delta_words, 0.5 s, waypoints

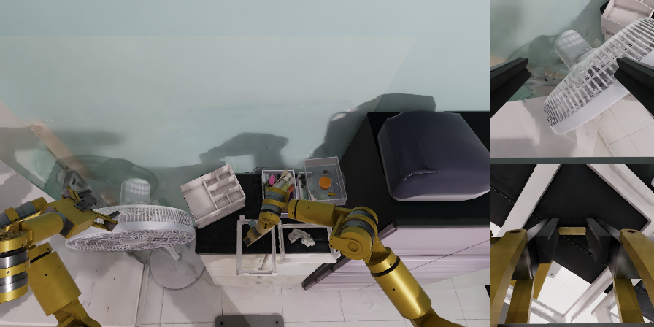R 53 1251 355, -9 99 12, 81 0 59, 31. L -407 835 339, 0 84 53, 80 32 -50, 91. Camera 1273, 1 87 50, 100 -1 0

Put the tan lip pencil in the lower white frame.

R left 1 down 6 near 1 tipaway 0 open 13 L right 0
